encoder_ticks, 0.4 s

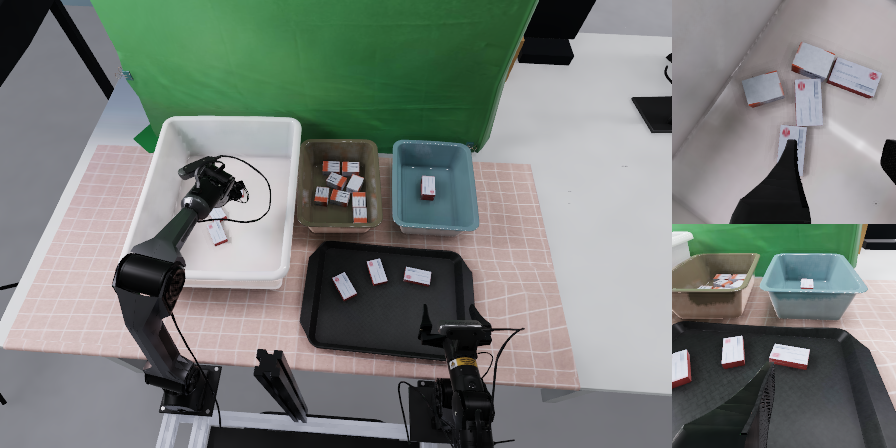R joints 1 -2 1 4 22 -4, 172 -286 139, 95 5 -31, 6 -100 1, 100. L joints -11 104 -83 24 57 -56, 428 295 137, 34 28 -90, 58 -82 -4, 66. Camera -142 -46 1029, 51 3 -86, 6 -100 1
2061,2024,2063,2098,2302,2000,100,1917,3237,1105,2320,2697,1414,66

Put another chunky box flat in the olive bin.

2061,2024,2063,2098,2302,2000,100,2021,3270,1164,2413,2618,1228,65
